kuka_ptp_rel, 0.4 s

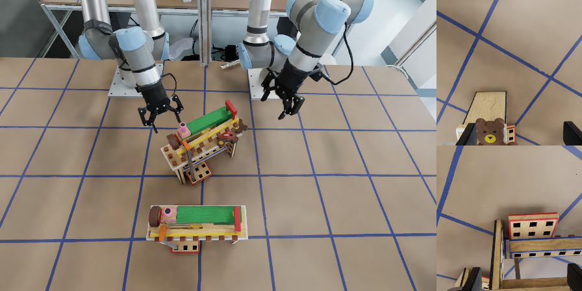R joints 98 -98 135 -153 -79 160, 432 -127 179, 40 24 -89, -51 86 0, 87. L joints -82 -73 -117 -73 77 -114, 418 236 273, 13 -21 -97, 85 52 0, 88. Camera 869 24 809, -50 5 -87, 2 100 4

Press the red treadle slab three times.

R: PTP_REL {A1 -2.31, A2 -3.06, A3 -1.00, A4 4.47, A5 1.02, A6 -2.12}
R: GRIP(87.6)
L: PTP_REL {A1 0.01, A2 -0.01, A3 -0.06, A4 0.06, A5 0.00, A6 0.01}
